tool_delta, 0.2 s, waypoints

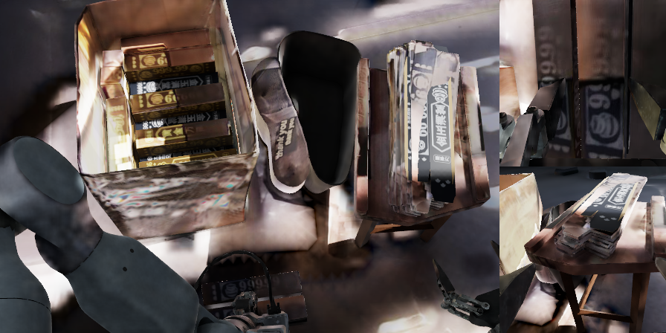R 340 833 215, -29 26 92, 95 2 30, 101. L 14 1063 150, 20 92 34, 13 32 -94, 55. Camera 1215, 0 92 40, 100 0 0

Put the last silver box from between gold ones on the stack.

L495471407499501500499
